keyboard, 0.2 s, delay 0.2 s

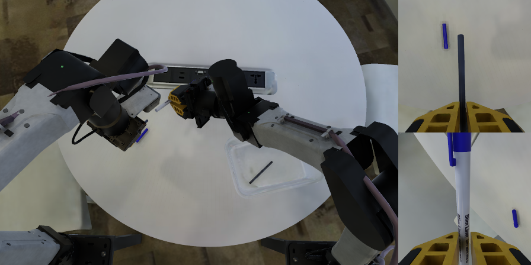R -69 625 290, -82 47 32, 20 76 -62, 8. L -160 565 182, 2 100 2, 80 0 -59, 4. Camera 725, -1 95 31, 100 1 0

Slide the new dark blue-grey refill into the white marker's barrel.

R> x8 L> d3 f3 w3 x4
